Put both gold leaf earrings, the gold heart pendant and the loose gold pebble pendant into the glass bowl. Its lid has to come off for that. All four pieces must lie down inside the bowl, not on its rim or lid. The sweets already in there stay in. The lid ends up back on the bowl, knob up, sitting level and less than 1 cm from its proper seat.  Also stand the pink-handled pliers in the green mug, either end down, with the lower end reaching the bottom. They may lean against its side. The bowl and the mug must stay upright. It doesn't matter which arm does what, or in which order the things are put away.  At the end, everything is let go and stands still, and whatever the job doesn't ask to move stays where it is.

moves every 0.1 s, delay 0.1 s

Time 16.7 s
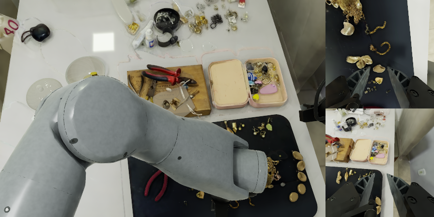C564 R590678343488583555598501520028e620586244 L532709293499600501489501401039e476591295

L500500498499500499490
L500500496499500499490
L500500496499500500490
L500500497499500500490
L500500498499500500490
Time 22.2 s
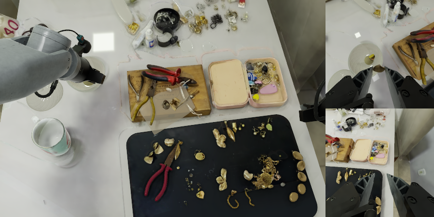C564 R590678343488583555598501520028e620586244 L446694375512592537594502465027e417590291

L487508512501492497500
L492513507
L496517506
L494519505500499500500
L497512502
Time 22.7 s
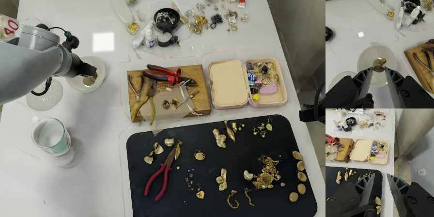C564 R590678343488583555598501520028e620586244 L441700380512591539596500472027e419597291

L499511499
L501511499
L501512498
L501510499
L501510499
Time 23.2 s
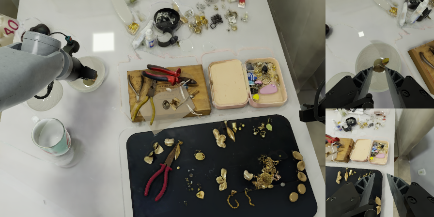C564 R590678343488583555598501520028e620586244 L440704380512591539596500473027e421601292

L501509499
L500509499
L500508499
L501506499499501501514
L501503499500501501511
